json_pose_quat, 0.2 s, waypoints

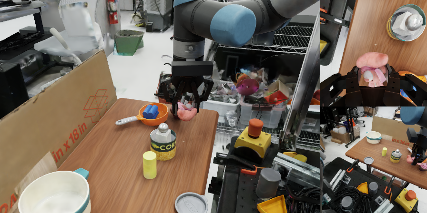R 472 -171 81, 0 0 -100, 92 40 0, 42. Camera 305 454 461, 31 -81 -50, -93 -36 0
{"arm": {"position": [0.472, -0.171, 0.081], "rotation": [0.002, -0.550, -0.835, 0.000], "gripper": 0.042}}

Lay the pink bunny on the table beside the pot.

{"arm": {"position": [0.473, -0.171, 0.104], "rotation": [0.000, -0.550, -0.835, 0.000], "gripper": 0.003}}
